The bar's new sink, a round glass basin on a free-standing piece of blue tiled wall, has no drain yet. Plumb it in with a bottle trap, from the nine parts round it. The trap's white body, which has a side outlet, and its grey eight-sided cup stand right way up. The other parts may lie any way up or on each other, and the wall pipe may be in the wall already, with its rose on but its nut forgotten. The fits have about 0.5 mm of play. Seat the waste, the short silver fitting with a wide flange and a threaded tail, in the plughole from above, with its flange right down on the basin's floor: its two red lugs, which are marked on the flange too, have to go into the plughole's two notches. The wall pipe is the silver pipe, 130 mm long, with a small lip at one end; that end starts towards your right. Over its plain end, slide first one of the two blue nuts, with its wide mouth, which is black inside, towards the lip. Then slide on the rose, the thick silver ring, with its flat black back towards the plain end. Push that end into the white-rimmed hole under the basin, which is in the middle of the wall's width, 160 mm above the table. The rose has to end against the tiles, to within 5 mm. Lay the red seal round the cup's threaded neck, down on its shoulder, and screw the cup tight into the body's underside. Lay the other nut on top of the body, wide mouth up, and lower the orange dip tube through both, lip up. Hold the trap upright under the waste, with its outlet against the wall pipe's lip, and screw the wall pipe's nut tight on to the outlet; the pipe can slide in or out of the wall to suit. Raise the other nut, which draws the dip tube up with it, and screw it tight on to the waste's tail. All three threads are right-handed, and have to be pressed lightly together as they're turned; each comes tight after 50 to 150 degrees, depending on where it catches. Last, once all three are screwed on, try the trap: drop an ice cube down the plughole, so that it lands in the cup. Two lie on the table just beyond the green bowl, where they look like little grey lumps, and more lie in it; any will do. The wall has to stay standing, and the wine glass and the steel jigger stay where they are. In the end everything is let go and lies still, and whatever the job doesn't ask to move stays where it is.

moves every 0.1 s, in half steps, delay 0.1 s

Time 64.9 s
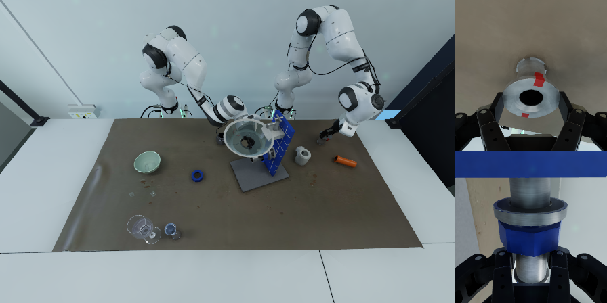C554 R539683374535525410507403476037e428602471 L646707433489595529407500463072e607586509

R498502504
R501502506
R507502507
R515500510500502500490
R521500512
R528498515
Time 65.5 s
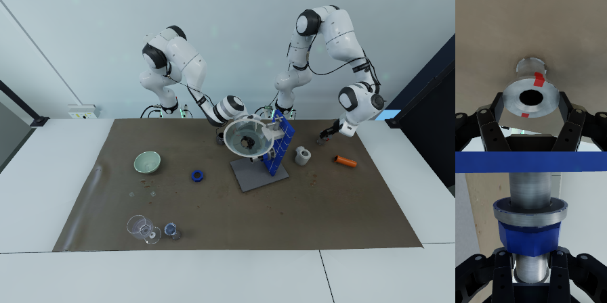C554 R539684374535525410507403475037e428603471 L646707433489595529407500463072e607586509

R536498514498502500490
R540498516
R536500514
R540500514
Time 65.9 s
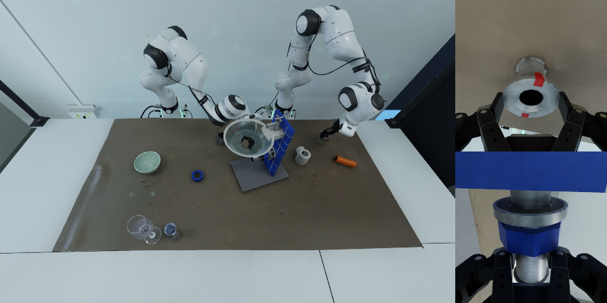C554 R540683374532525409507403476037e429603471 L646707433489595529407500463072e607586509

R544500515
R548500517
R554500518
R554500518
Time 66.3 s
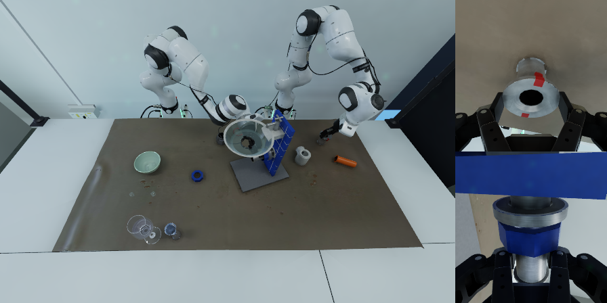C554 R540683374531525408507403476037e429603471 L646707433489595529407500463072e607586509

R554500518500494498490
R554500518500492498490
R555500520500492498490
R555500520500492498490
